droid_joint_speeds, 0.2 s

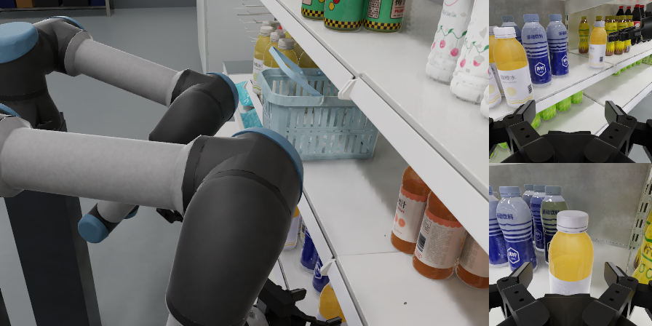R joints -202 0 106 -262 -41 -18, 591 -194 -171, 84 47 -26, 49 -87 0, 85. L joints -206 14 116 -295 -105 5, 403 179 -194, 72 -64 -26, -67 -74 -1, 85. Camera 358 -879 506, 12 88 -47, 99 -14 0

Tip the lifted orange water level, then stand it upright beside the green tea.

[-0.10, -0.04, 0.16, -0.07, 0.09, -0.07, 0.00, 0.00, 0.00, 0.00, 0.00, 0.00, 0.00, 0.00]
